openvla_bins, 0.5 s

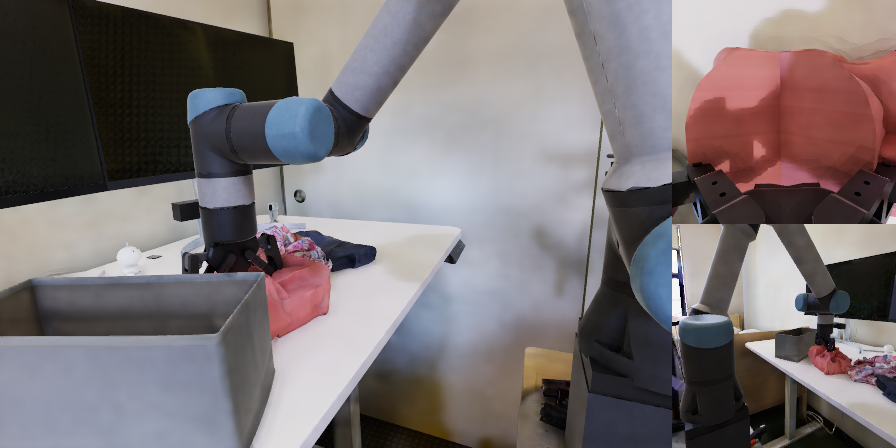R -143 122 577, 4 97 22, 69 -19 70, 85. Camera 284, -5 -97 -23

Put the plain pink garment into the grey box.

128 127 128 129 127 128 35
